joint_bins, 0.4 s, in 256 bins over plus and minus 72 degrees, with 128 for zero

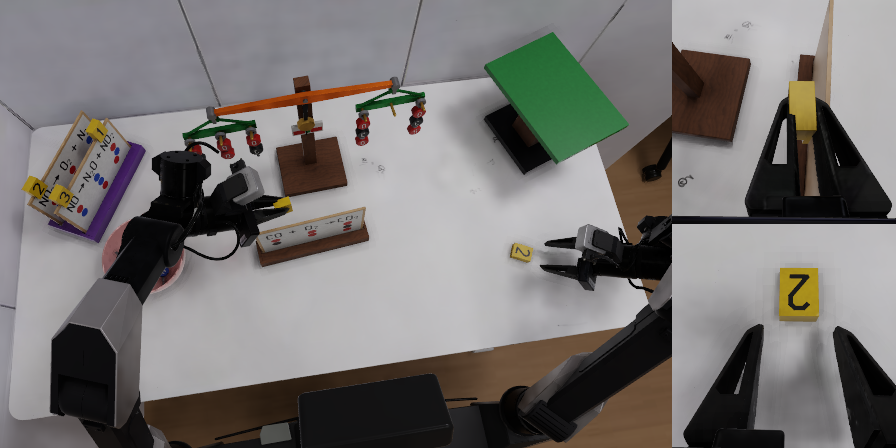R joints -45 120 -65 54 48 -118, 263 -420 39, 35 68 -64, 89 -46 0, 41. L joints -19 114 -86 17 -47 39, 385 65 176, 19 -85 -50, -98 -21 0, 14. Camera 84 16 944, 32 -5 -95, -15 -99 0

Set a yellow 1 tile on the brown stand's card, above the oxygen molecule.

128 128 128 128 128 128 110 122 131 123 131 127 130 0
